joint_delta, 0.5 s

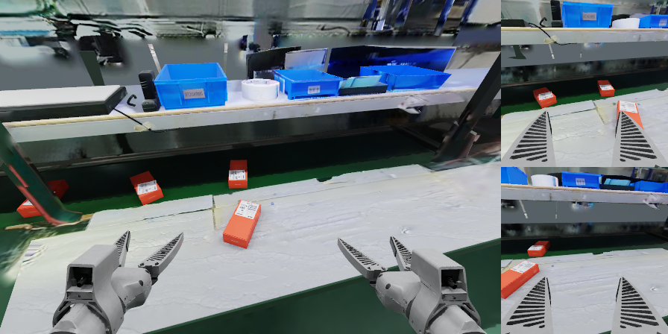R joints -127 3 9 -164 4 -18 7, 348 -263 218, 93 0 -36, 1 -100 3, 119. L joints 128 -3 -9 -164 -5 16 -6, 352 255 235, 94 -1 -33, -2 -100 -2, 118. Base. Camera 53 27 657, 81 -1 -58, -1 -100 0

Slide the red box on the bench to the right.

B522487499
